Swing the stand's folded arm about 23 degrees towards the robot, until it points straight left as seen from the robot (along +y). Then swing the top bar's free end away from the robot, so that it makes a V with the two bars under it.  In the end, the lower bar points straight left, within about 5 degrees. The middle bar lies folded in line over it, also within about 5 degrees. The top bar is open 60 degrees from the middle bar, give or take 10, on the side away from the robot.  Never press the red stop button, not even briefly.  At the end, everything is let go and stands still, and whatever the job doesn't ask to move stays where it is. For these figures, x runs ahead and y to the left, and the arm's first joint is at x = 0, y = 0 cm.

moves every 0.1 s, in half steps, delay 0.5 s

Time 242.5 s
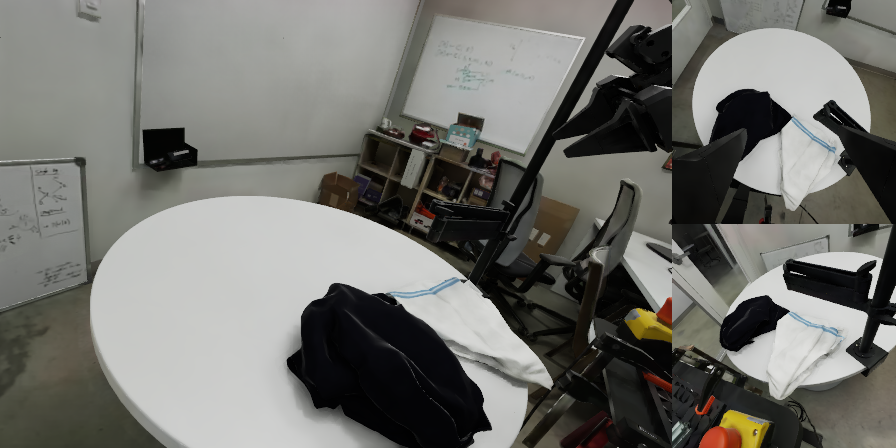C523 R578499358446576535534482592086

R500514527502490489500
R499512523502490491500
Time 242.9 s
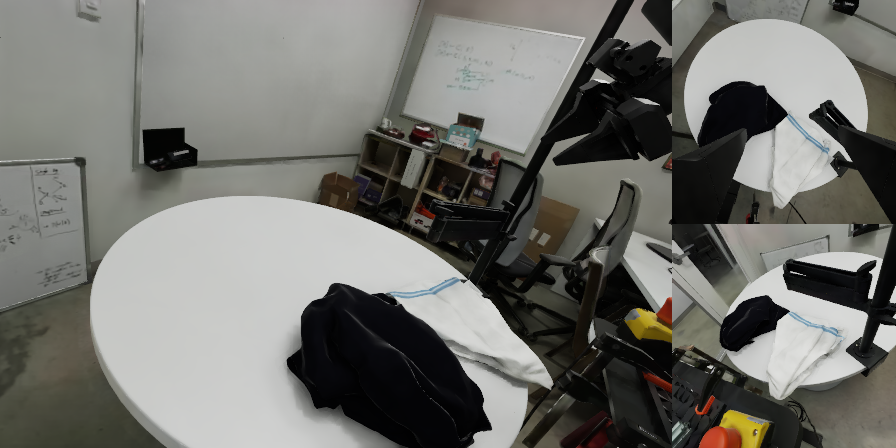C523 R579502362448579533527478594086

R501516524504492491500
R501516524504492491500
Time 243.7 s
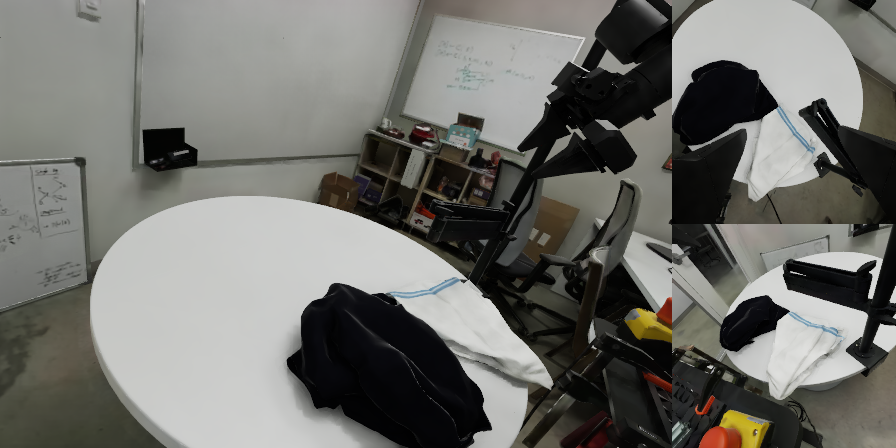C523 R580508372455584530512472595086

R501516524504492489500
R500516527504490489500
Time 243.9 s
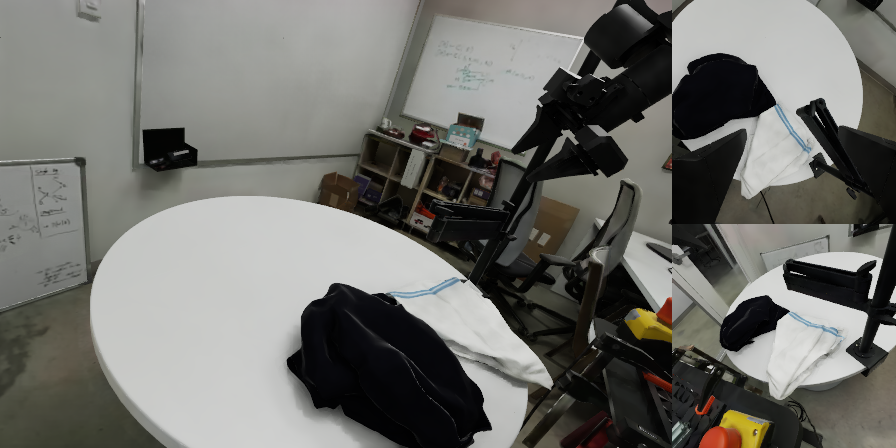C523 R580510375457585529508471595086

R500510516503494493500
R502512516501494496500
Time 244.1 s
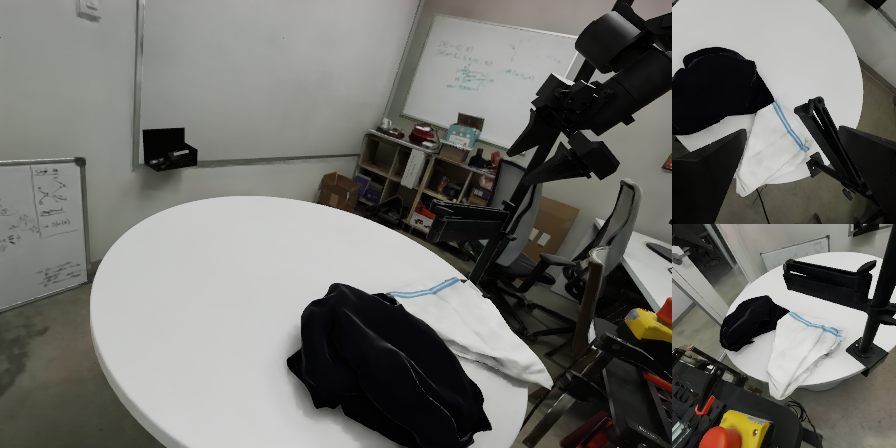C523 R581512377458586529504470595086

R502516518503494493500
R501518524504492491500
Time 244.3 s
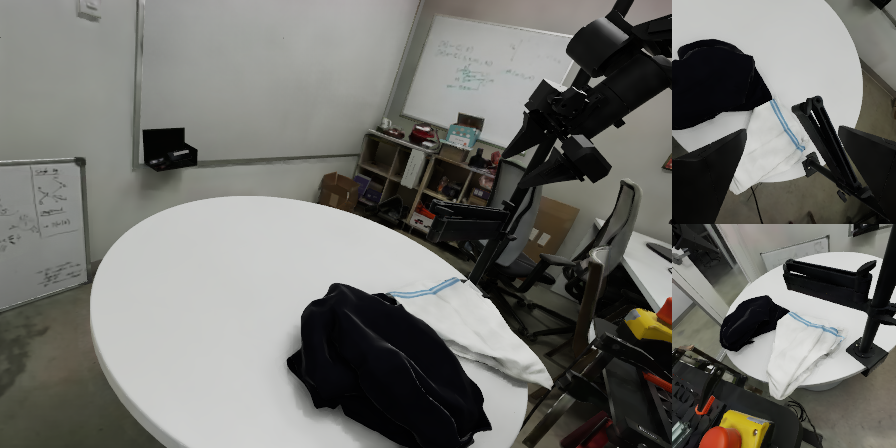C523 R581513379460587529501469595086

R501518524504492489500
R501516524502492491500
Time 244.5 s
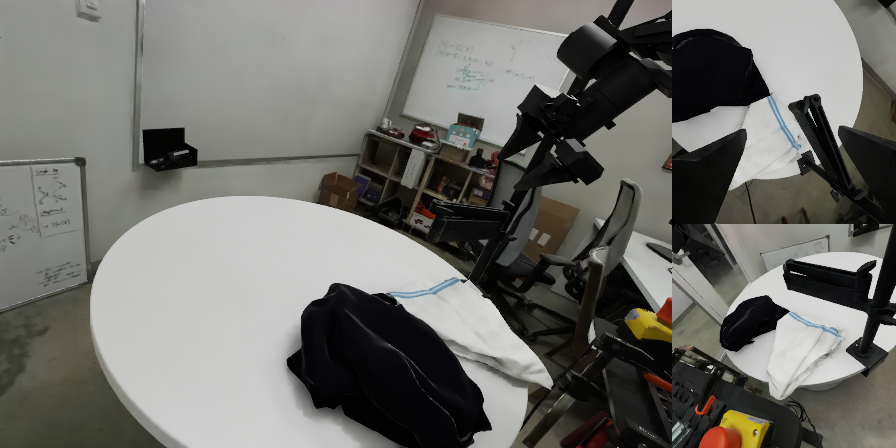C523 R581515382463588528496468595086

R501518524502492491500
R500514516503494493500
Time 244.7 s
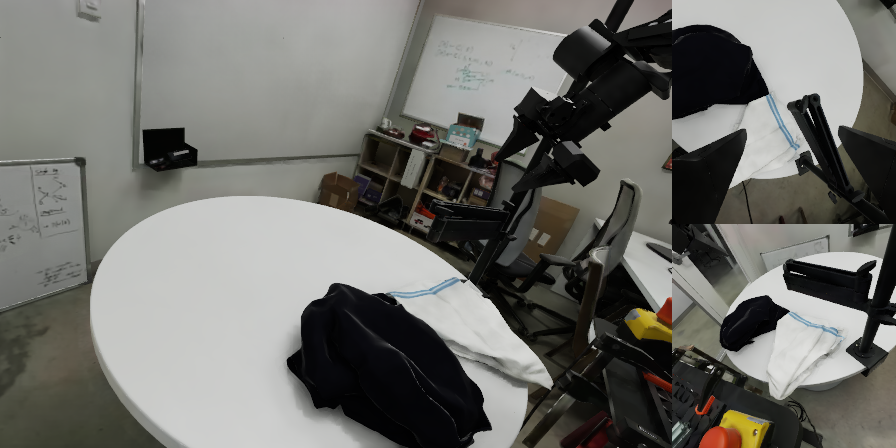C523 R581516383463589528494468595086

R500510516503494493500
R501516520502494491500
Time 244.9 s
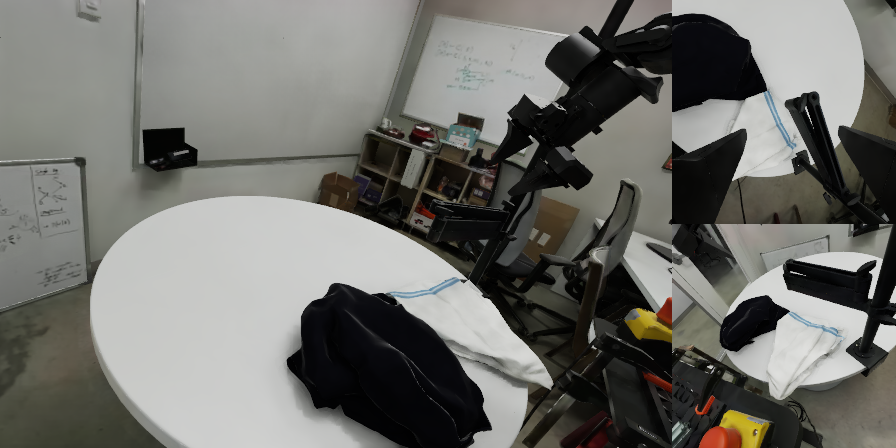C523 R582518386465590528490467594086

R501518522502492491500
R503520524502492491500
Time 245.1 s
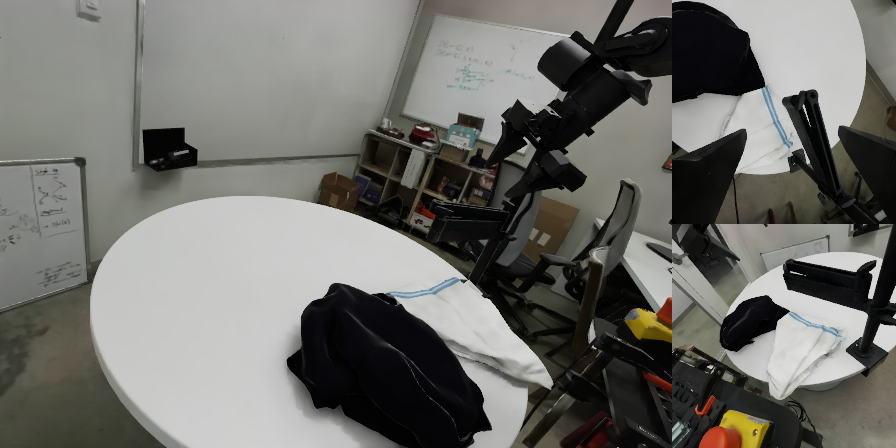C523 R582520388467590528487467593086

R501518522502492491500
R501516520503492493500
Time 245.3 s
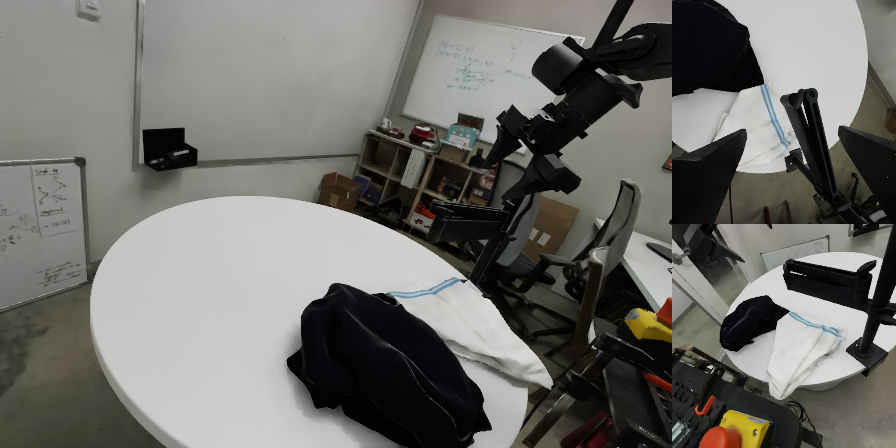C523 R582521390469591528484466593086

R500514518503494493500
R502514516503494493500
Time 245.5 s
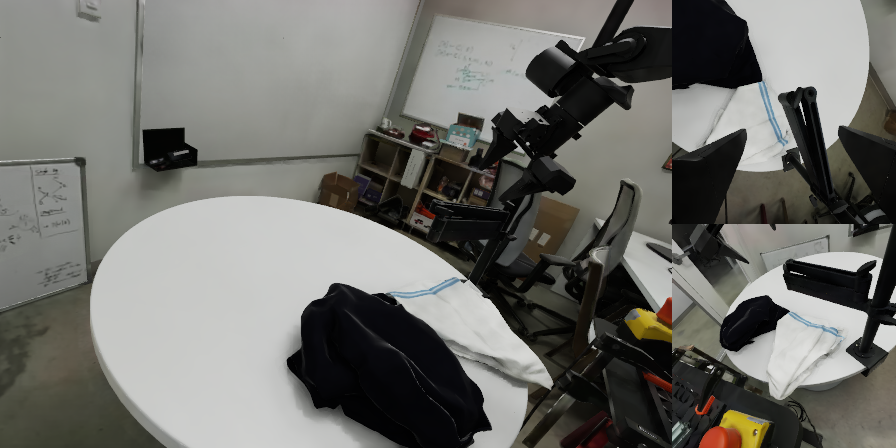C523 R582523392471592527481466592086

R502510516503494493500
R501510514501494496500
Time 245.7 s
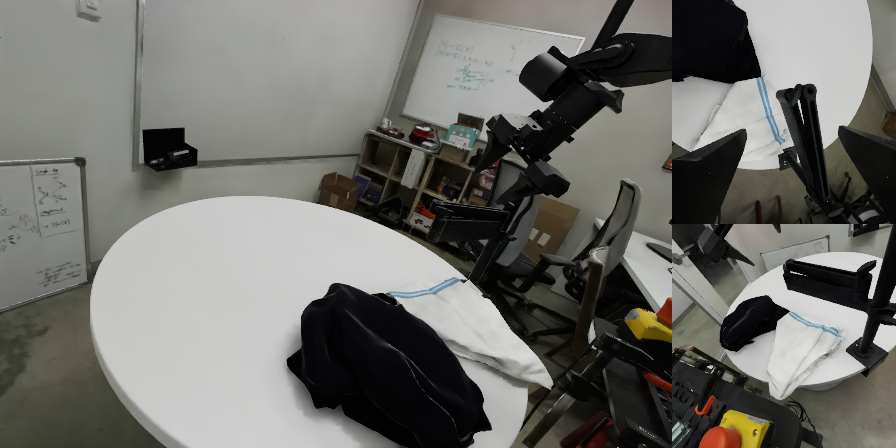C523 R583525394473592527477466591086

R501508512503496495500
R501508512
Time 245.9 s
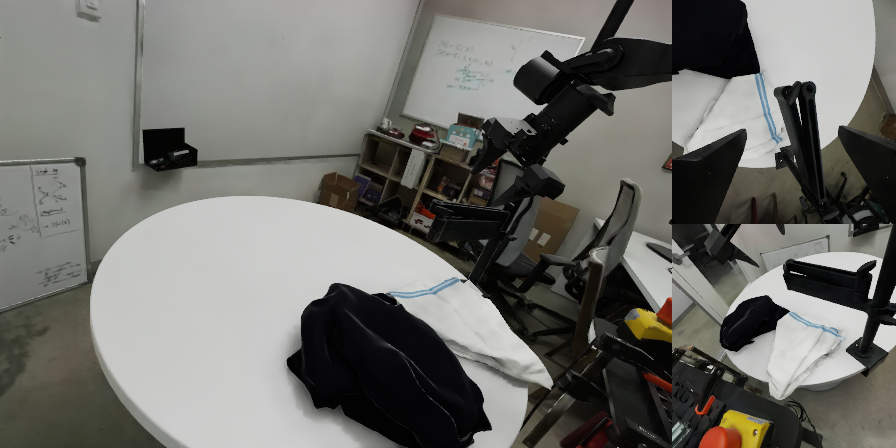C523 R583526396474593527474466590086

R500508510501498496500
R500508510501496496500
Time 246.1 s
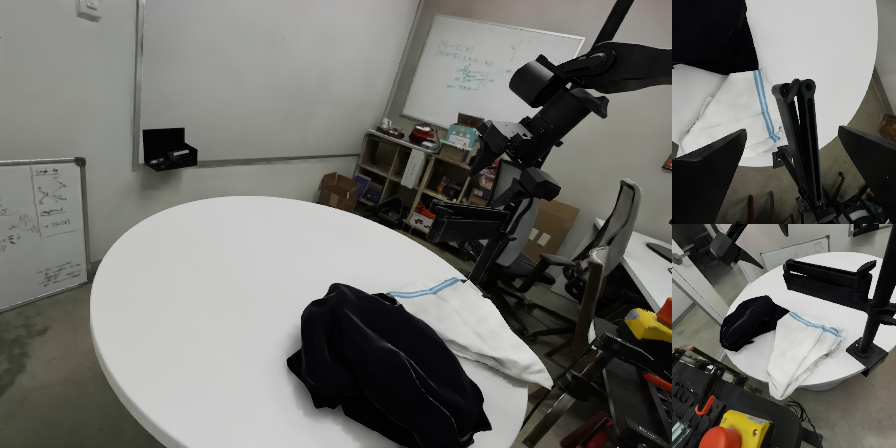C523 R583528398476593527471466590086

R500504508
R500506508
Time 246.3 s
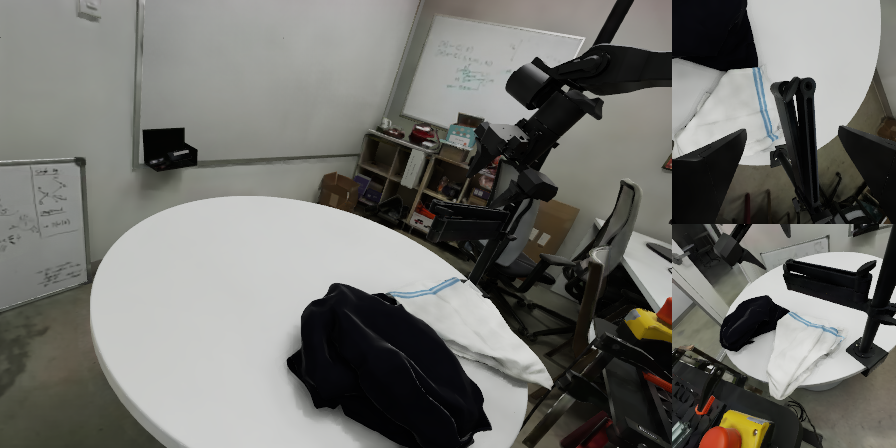C523 R583529399477593527469466589086

R499506506502498498500
R500504508
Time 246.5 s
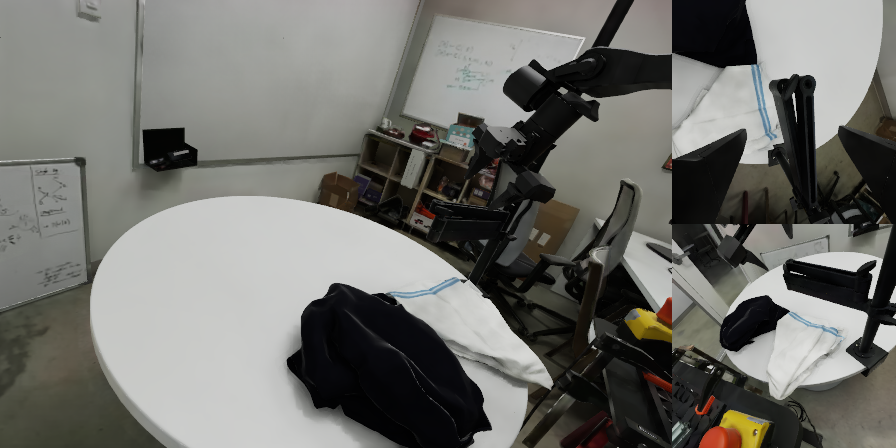C523 R583529400478593528468466588086

R500504508502498498500
R500506508502498498500
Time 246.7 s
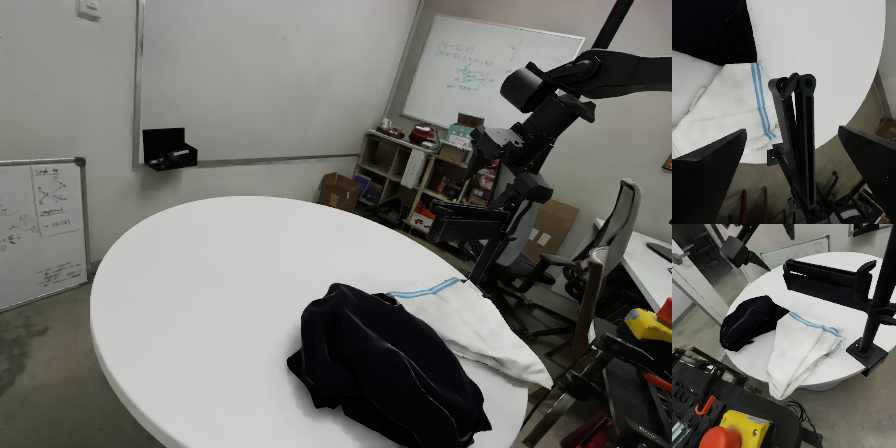C523 R583530401478594527466466588086

R499506506501496496500
R499504506
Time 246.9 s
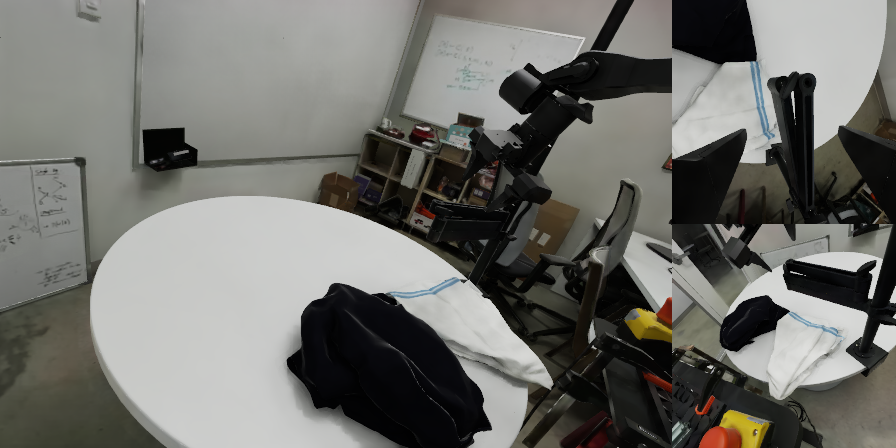C523 R583531402479594528465466588086

R502506508
R498506509502498498500
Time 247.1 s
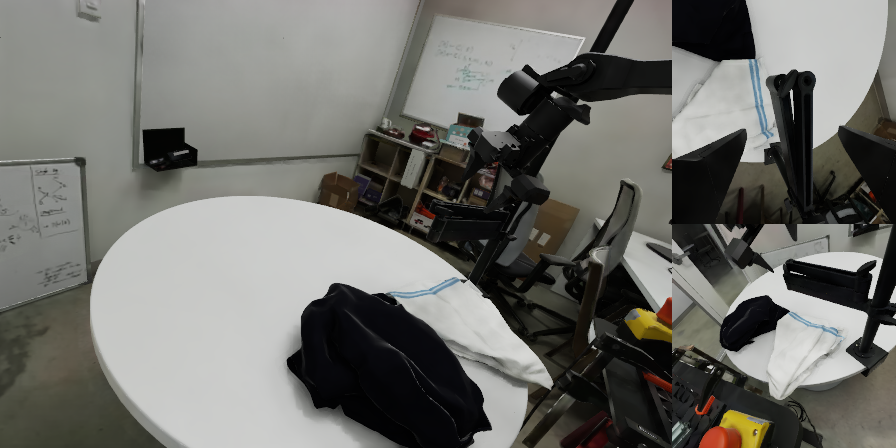C523 R583531403480594528464466587086

R501504506
hold
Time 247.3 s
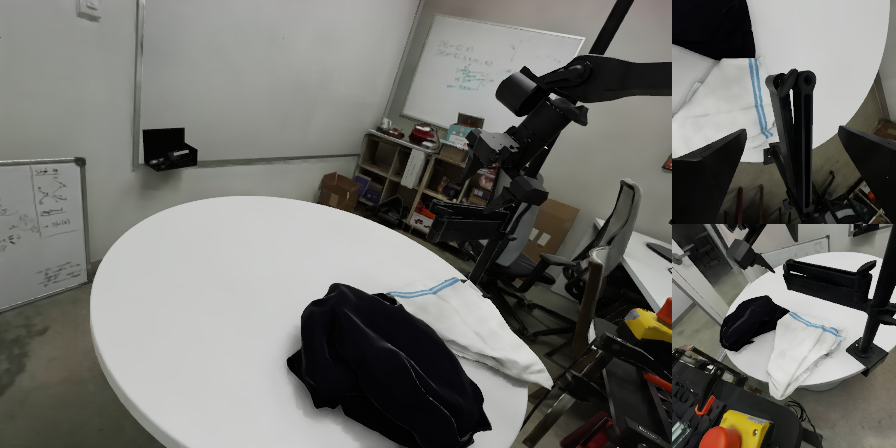C523 R583532403480594528463466587086

hold
hold
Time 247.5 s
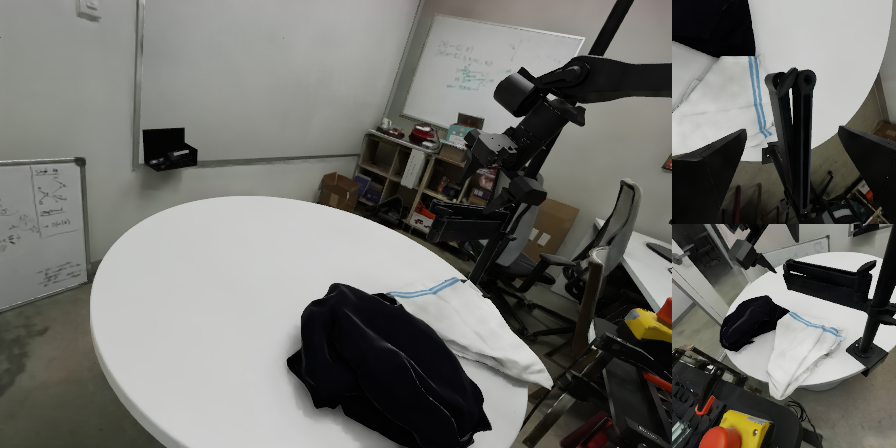C523 R583532404481594528462467586086

hold
R497510505
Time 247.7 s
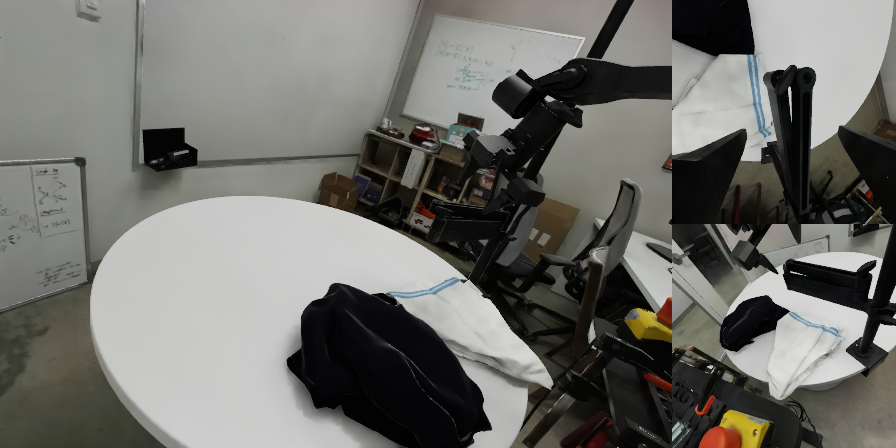C523 R584533405481594528461467586086

R494524508
R492528510
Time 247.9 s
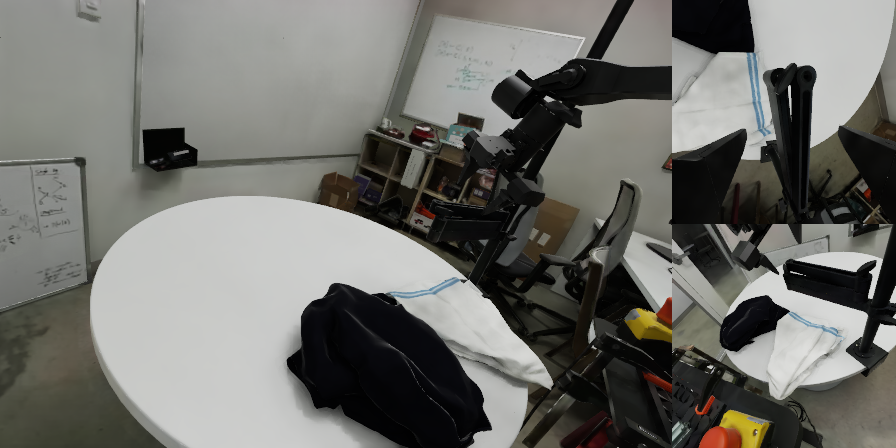C523 R584533405482594528461467586086

R494528510
R496528509498500498500
R495528507
R497530507498500498500
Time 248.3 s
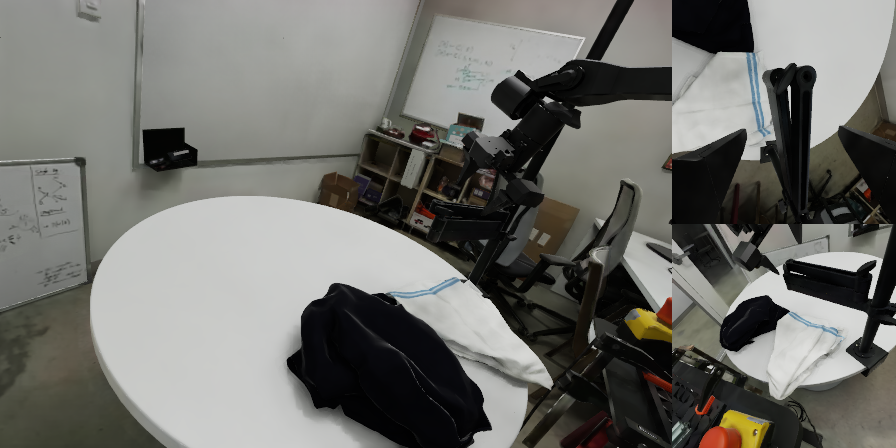C523 R584534405482594528461467586086

R499522504
R502520498495500497500
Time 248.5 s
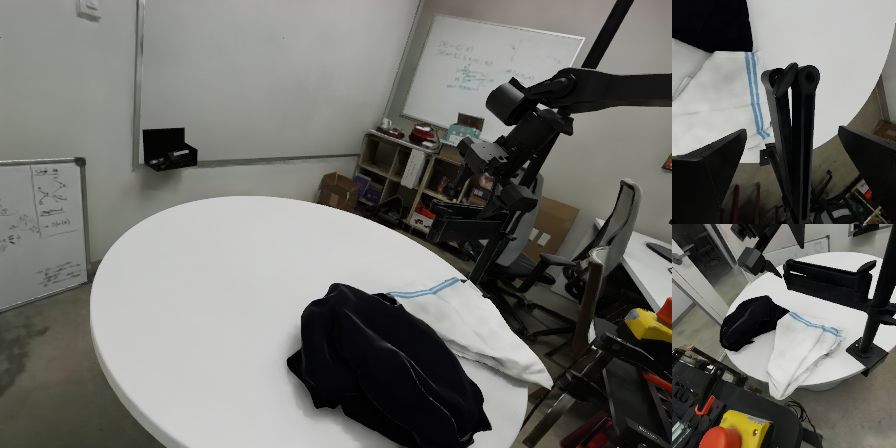C523 R583537406482594528461467586086

R502522491493500495500
R502522491493500497500
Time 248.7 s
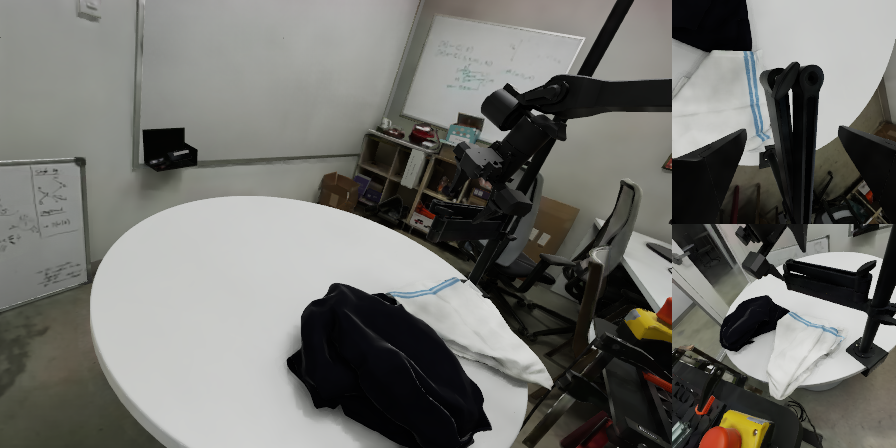C523 R583540407482594528461467586086

R507512486493496495500
R514506478490492492500
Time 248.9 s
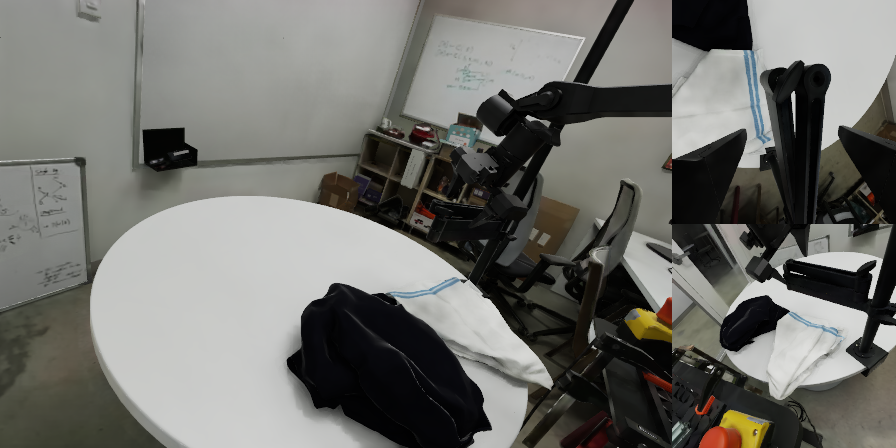C523 R582543408483595527461468586086

R510500481494494493500
R513498483494492493500
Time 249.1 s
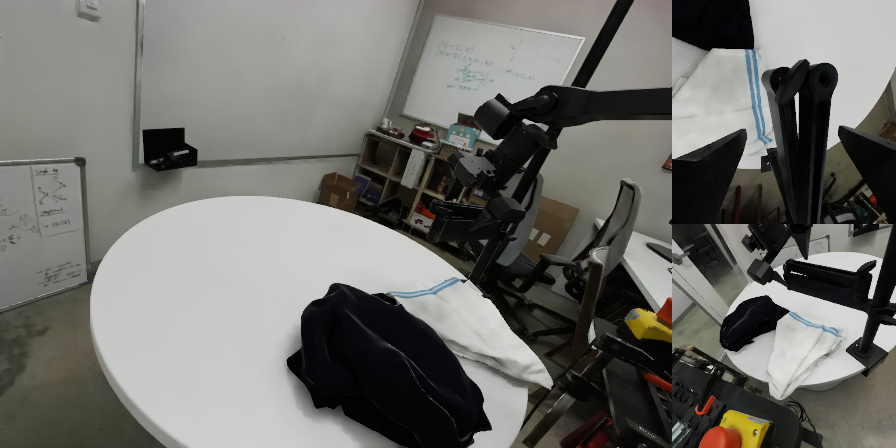C523 R582545407484595525460470587086

R517498476492488492500
R519494473490486492500
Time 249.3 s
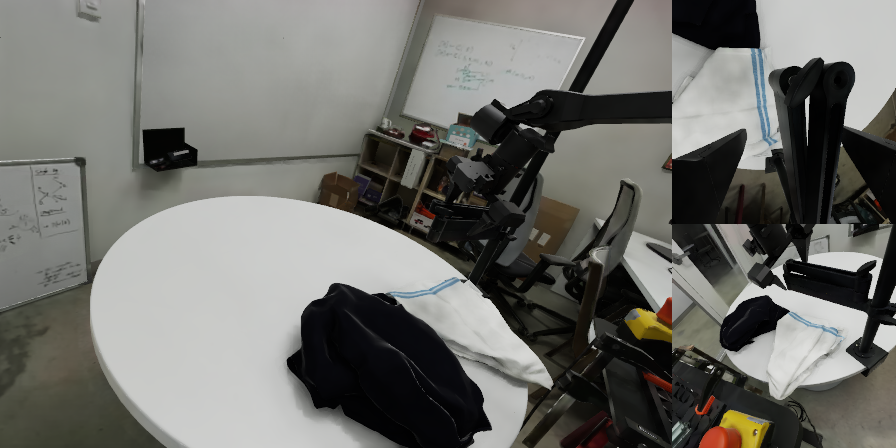C523 R583547406485596523460473587086

R520496473490486490500
R522496472490486490500
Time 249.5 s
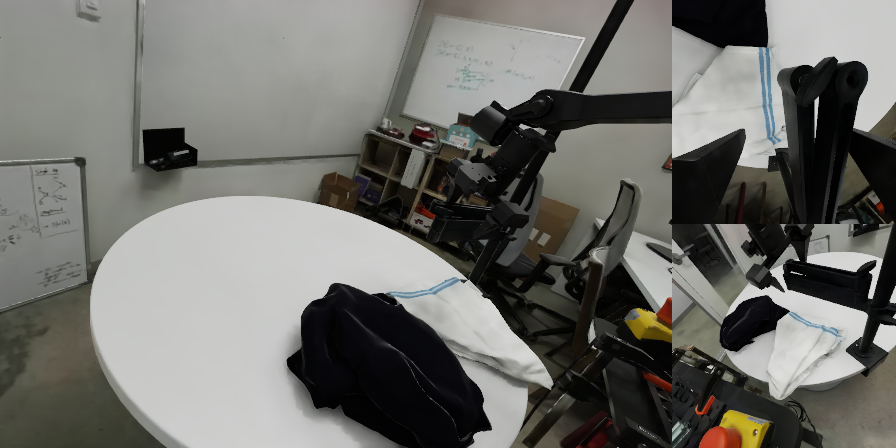C523 R584547405486597521457475587088

R524496472490484490500
R518496480492488494500
